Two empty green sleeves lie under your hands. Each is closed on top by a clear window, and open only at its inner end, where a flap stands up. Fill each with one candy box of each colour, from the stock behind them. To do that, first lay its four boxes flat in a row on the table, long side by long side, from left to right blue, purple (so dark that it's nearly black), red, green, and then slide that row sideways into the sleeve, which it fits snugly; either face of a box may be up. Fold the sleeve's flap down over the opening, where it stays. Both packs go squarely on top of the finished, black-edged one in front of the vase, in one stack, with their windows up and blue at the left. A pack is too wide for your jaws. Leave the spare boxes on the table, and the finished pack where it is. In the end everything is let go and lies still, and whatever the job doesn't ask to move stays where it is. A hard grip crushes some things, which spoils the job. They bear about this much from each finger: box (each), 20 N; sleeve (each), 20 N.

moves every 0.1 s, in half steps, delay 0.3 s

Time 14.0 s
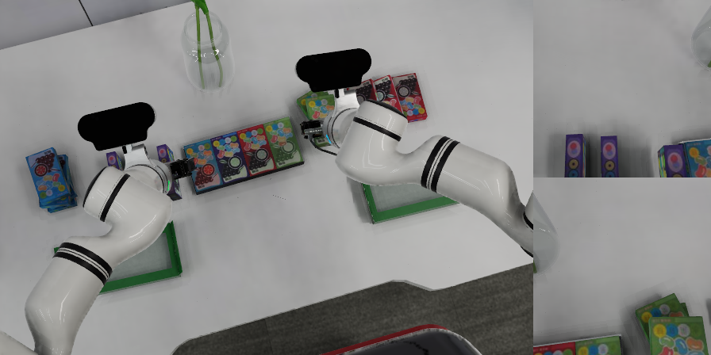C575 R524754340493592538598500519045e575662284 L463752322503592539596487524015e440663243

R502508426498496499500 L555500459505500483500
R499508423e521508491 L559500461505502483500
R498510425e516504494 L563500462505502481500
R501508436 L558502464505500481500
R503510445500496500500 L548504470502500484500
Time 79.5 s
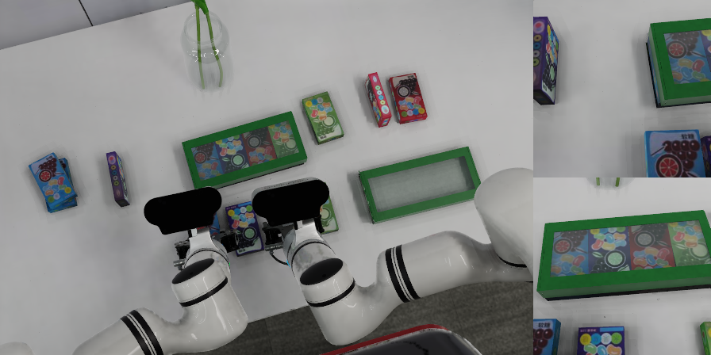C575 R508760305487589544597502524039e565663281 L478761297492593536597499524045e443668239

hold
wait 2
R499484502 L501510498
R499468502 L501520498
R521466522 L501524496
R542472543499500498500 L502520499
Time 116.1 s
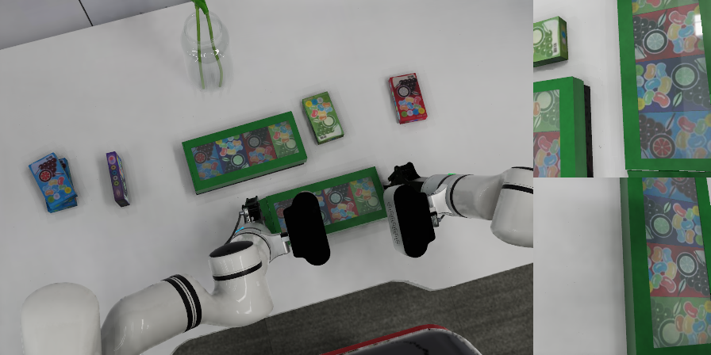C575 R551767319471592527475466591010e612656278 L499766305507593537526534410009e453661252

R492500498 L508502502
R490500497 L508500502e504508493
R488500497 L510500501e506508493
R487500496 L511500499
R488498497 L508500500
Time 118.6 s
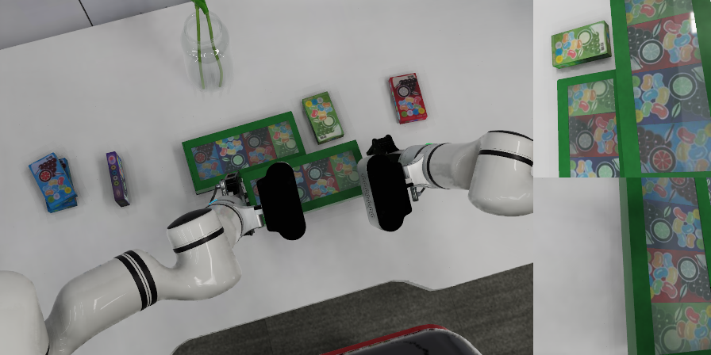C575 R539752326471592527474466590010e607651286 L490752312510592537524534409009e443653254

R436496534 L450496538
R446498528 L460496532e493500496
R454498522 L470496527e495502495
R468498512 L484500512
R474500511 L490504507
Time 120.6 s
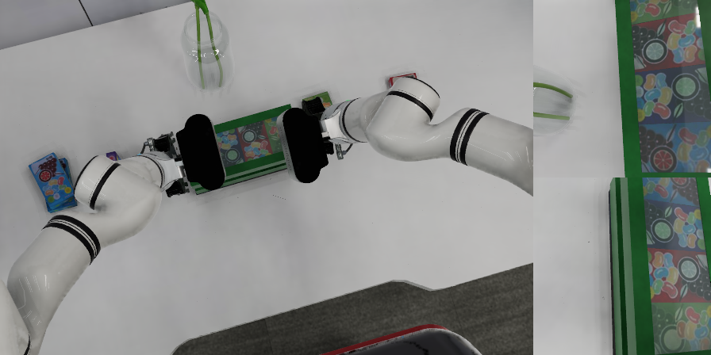C575 R515754341471592527474466590010e578653292 L466754327509592537526534410009e439651254

R496498499 L508498500
R496506499 L508506500
R496514499 L508514500
R496516499 L508516500
R497512497 L508514500
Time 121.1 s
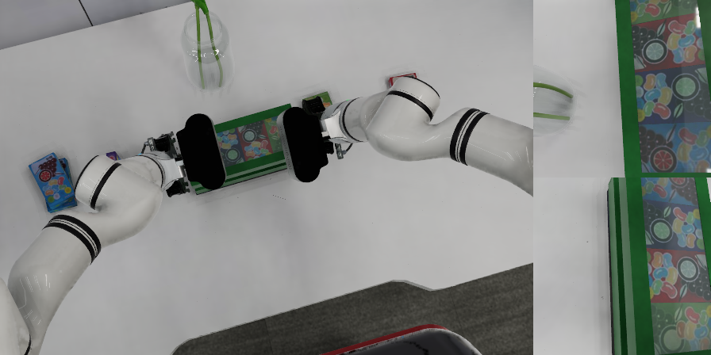C575 R515754341471592527474466590010e578653292 L466754327509592538526534410009e440651254

R496506499 L506508500
R500504500 L505504497
R510502503 L495500495
R519500505 L488500492
R519498505 L485498496
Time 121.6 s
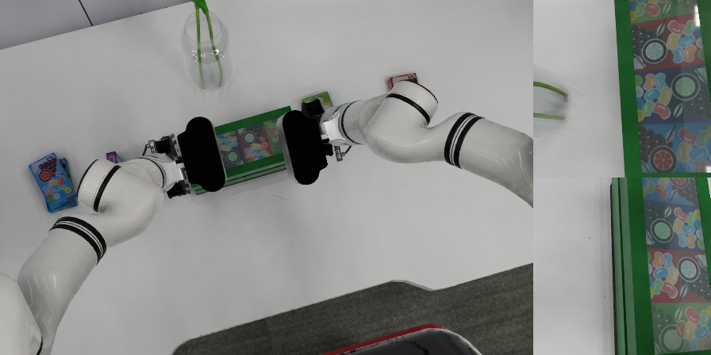C575 R515757341471592527474466590010e577654291 L466757327509592538526534410009e441653254

R519498505 L484498498
R521490506 L483488495
R521480506 L483478495
R525468507 L478466496
R527462508 L474460495
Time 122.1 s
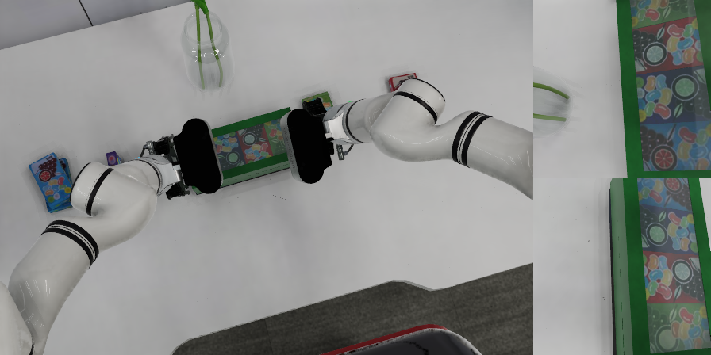C575 R515755341469591526474465590010e579654291 L466756327512592538527534410009e439652253

R557448497502500494540 L456444471499500504540
R582436484502500494540 L440434448499500504540
R603432481502500492539 L420434436498498506540
R605432482502502494520e602462483 L418434435498496506520
R601432481502504494509e596462475 L424432437498496506509e432454433
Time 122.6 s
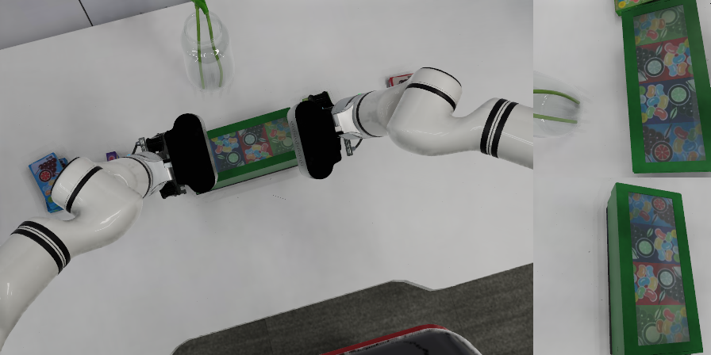C575 R520742338468591525474465590040e591647293 L464742322514591538526534410041e428644249

R605436476502504494500 L425432435e439452429
R572464489502502494500 L447464458
R543494504500502494500 L468494483
R520506504 L487504496
R517504505 L487504496
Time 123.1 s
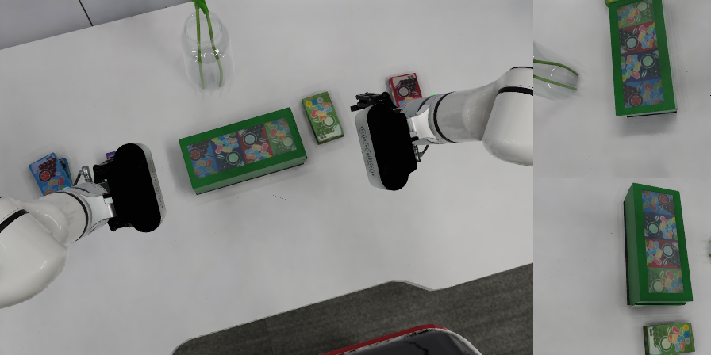C575 R538726331468591526474465590060e610638290 L450726308512592538526534410060e413633237

R517504507 L487504496
R517504507 L488502497
R513504504 L492502498
R508502500 L496502499
R506502500
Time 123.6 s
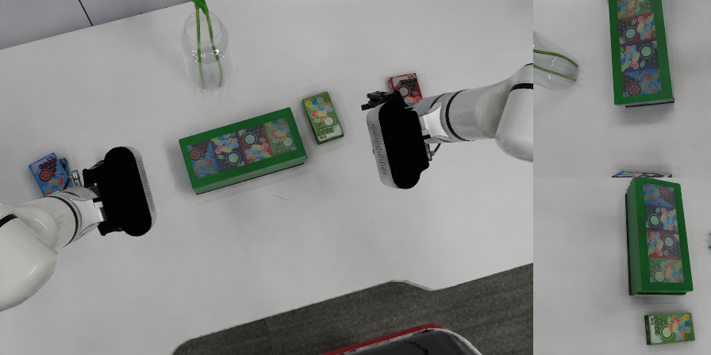C575 R539726332469592526473466590060e612637290 L449726307511592538526534410060e412632235

R504502499
hold
hold
hold
hold
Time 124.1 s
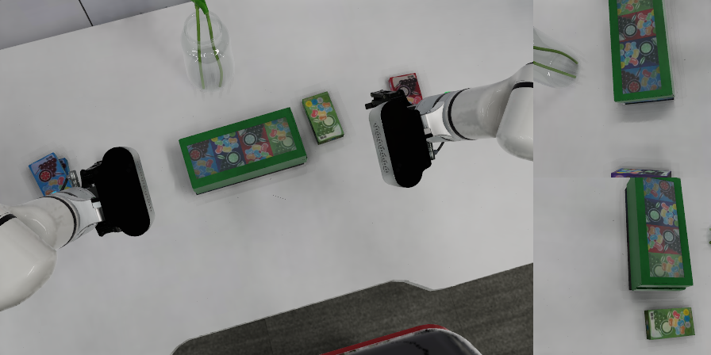C575 R540726332470592526473466590060e613637290 L449726307510592538527534410060e411632235

hold
hold
hold
hold
hold
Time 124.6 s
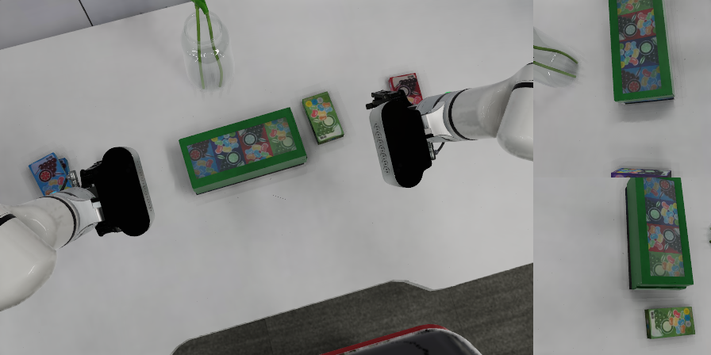C575 R540726332470592526473466590060e613637290 L449726307510592538527534410060e411632235

hold
hold
hold
hold
hold
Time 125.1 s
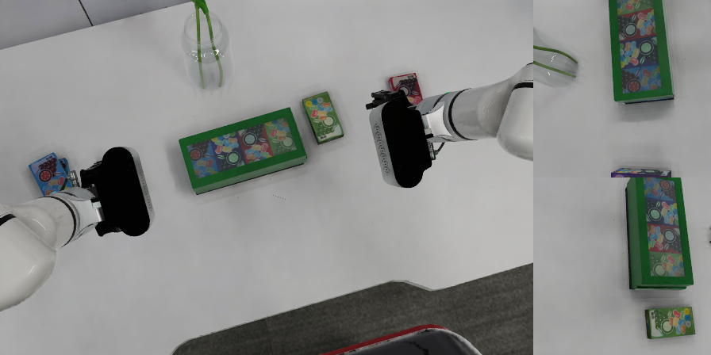C575 R540726332470592526473466590060e613637290 L449726307510592537527534410060e411632235

done
